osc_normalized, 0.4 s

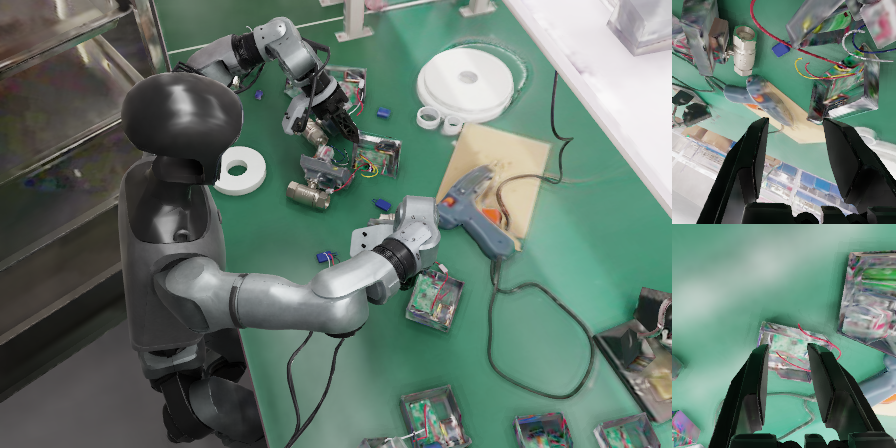R 318 -100 94, -1 5 -100, 40 92 4, 28. L 315 183 137, 46 -34 -82, 4 93 -36, 40. Camera 74 -572 972, 15 56 -82, 96 -27 0

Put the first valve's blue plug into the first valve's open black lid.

[-0.175, 0.260, -0.003, -0.012, 0.061, 0.280, 0.30, 0.000, 0.000, 0.000, 0.000, 0.000, 0.000, 0.02]
